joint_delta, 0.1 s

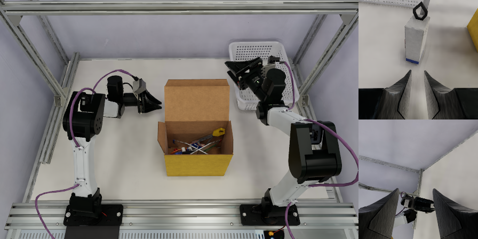R joints 3 95 51 43 -23 69, 473 -180 255, 89 45 -2, 13 -31 -94, 56. L joints -7 132 70 42 78 15, 444 95 61, 9 -99 -8, -99 -10 8, 19. Camera -167 1 954, 51 1 -86, 0 -100 -1

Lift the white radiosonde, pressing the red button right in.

R500500500500500500501 L499516517536507504500
